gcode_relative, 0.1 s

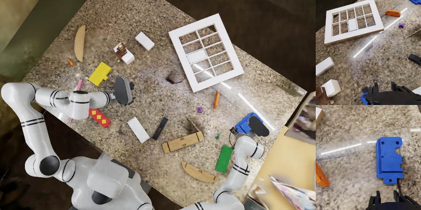R 465 -411 60, 21 -8 -97, -34 -94 1, 35. L 380 124 177, 40 -22 -89, -74 -65 -17, 37. Camera 292 -54 1163, 10 5 -99, 48 -88 1

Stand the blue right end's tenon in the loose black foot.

T1 G91 G1 X0.4 Y-3.7 Z-0.4 A-0.1 B-0.1 C-0.3 S35.3
T2 G91 G1 X0.0 Y0.0 Z0.0 A0.0 B0.0 C0.0 S37.9
